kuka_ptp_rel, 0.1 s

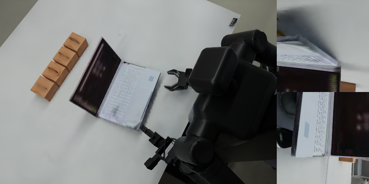R joints 49 -21 19 -114 -1 -12 -12, 225 -129 49, 90 26 -36, 28 -96 0, 79. L joints 69 14 -1 -139 103 3 7, 192 182 104, 82 -26 -51, 54 7 84, 63. Camera 135 360 1325, 14 -26 -95, -87 -48 0

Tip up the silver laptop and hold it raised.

R: GRIP(78.4)
L: GRIP(62.2)
